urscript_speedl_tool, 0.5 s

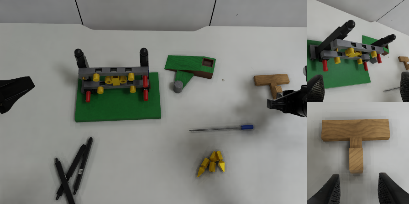R 345 641 354, -4 77 64, 100 0 6, 35. L -250 450 265, 56 44 71, 73 -66 -17, 70. Camera 700, 0 89 47, 100 0 0

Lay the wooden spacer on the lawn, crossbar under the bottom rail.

speedl(in_tool([0.001, 0.000, 0.000, 0.00, 0.00, 0.01]), a=5) # right
rq_move(164) # right
speedl(in_tool([0.000, 0.000, 0.000, 0.00, 0.00, 0.00]), a=5) # left
rq_move(76) # left
